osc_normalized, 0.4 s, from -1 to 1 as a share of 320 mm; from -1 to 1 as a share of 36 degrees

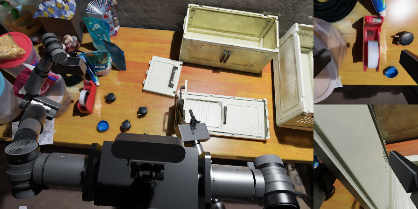R 337 -150 151, 95 29 -12, 24 -91 -34, 52. L 457 408 208, -1 -1 -100, -1 -100 1, 80. Camera -45 -16 1236, 35 1 -93, 7 -100 2

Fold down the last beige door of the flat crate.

[-0.004, -0.060, -0.032, 0.107, 0.054, -0.052, -0.30, 0.000, 0.000, 0.000, 0.000, 0.000, 0.000, -1.00]
